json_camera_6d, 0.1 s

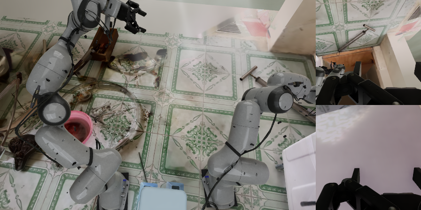R 949 208 966, 5 100 4, 94 -4 -34, 89. L -61 -400 937, 78 15 61, 0 -97 24, 89. Camera 1214, -1 -48 -88
{"right": {"position": [0.949, 0.208, 0.966], "rotation": [0.337, -0.052, 0.940, 0.940, -0.039, -0.340], "gripper": 0.089}, "left": {"position": [-0.061, -0.400, 0.937], "rotation": [-0.628, 0.186, 0.755, 0.003, -0.971, 0.241], "gripper": 0.089}}

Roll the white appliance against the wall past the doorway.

{"right": {"position": [0.953, 0.250, 0.940], "rotation": [0.343, -0.043, 0.938, 0.938, -0.041, -0.345], "gripper": 0.088}, "left": {"position": [-0.061, -0.400, 0.937], "rotation": [-0.627, 0.187, 0.756, 0.003, -0.970, 0.242], "gripper": 0.089}}
